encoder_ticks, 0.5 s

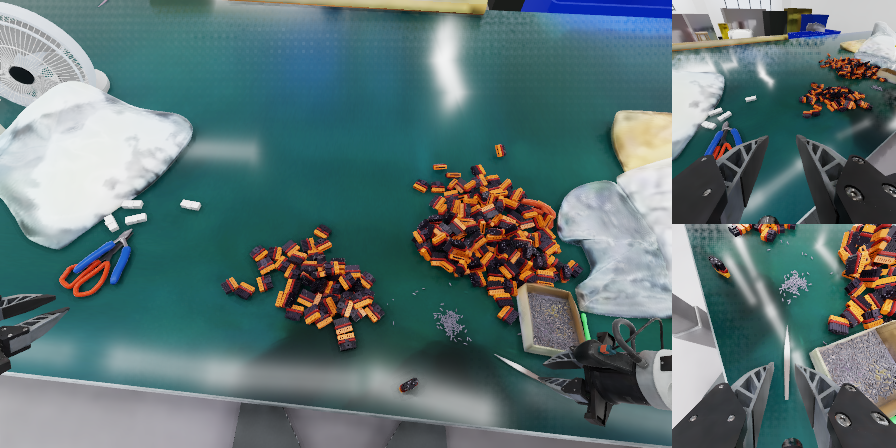R joints -157 -25 148 -118 21 23 68, 265 -345 58, 19 42 -89, 91 -41 0, 25. L joints 152 -44 -170 -101 -39 26 -76, 253 493 198, 71 -43 -56, -51 -86 2, 33. Camera 98 28 724, 56 6 -82, 10 -100 0
258,1769,3737,703,2285,2314,2819,25,3773,1544,110,900,1608,2338,1183,33

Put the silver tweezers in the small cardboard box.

280,1770,3706,709,2281,2312,2805,24,3780,1544,108,900,1602,2336,1187,32
